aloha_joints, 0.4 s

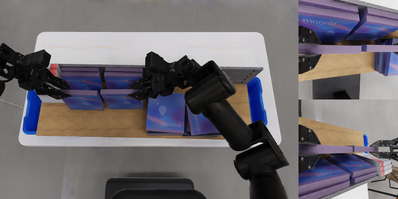R joints -39 -20 38 -109 0 58 72, 426 70 259, -6 77 -64, 100 -1 -10, 19. L joints -69 73 -71 -96 26 18 -80, 424 311 254, -10 -50 -86, -99 1 11, 18. Camera 165 3 1002, 30 1 -95, 2 -100 0
[-1.208, 1.279, -1.231, -1.669, 0.460, 0.312, -1.401, 0.18, -0.680, -0.343, 0.663, -1.903, -0.003, 1.019, 1.257, 0.18]

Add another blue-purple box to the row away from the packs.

[-1.206, 1.236, -1.238, -1.600, 0.443, 0.289, -1.407, 0.00, -0.694, -0.333, 0.668, -1.833, -0.002, 0.969, 1.257, 0.00]
